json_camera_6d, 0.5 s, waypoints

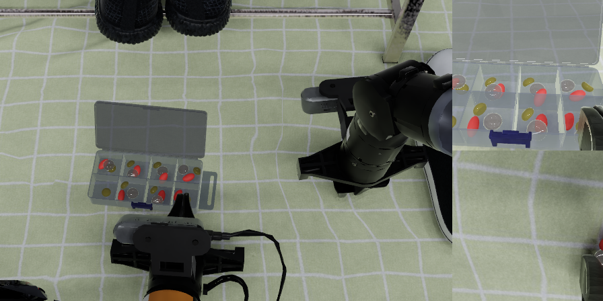R 152 42 759, -2 43 90, 99 -9 6, 12. L -51 66 721, 4 -68 73, 100 6 1, 0. Camera 714, 2 -42 -91
{"right": {"position": [0.152, 0.042, 0.759], "rotation": [-0.112, -0.898, 0.425, 0.994, -0.095, 0.062], "gripper": 0.012}, "left": {"position": [-0.051, 0.066, 0.721], "rotation": [0.054, -0.727, -0.684, 0.998, 0.064, 0.011], "gripper": 0.000}}

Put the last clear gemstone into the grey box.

{"right": {"position": [0.131, 0.022, 0.730], "rotation": [-0.084, -0.905, 0.417, 0.996, -0.066, 0.056], "gripper": 0.000}, "left": {"position": [-0.052, 0.068, 0.723], "rotation": [0.058, -0.743, -0.667, 0.998, 0.066, 0.013], "gripper": 0.000}}
